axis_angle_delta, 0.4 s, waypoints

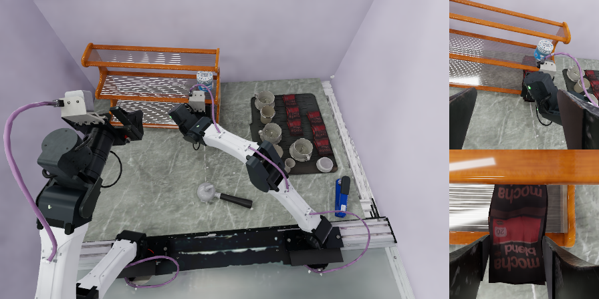R 487 84 90, 84 -10 -53, -12 -99 0, 57. L 276 245 442, 99 -15 -8, -13 -96 24, 88. Camera -100 17 957, 45 -3 -89, -7 -100 0

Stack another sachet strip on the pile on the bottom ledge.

right position: 0.2 0.0 -0.3; rotation: -0.75 -0.58 0.31 0.3; gripper: 3.9
left position: 0.0 0.0 0.0; rotation: -0.20 -0.89 -0.41 0.1
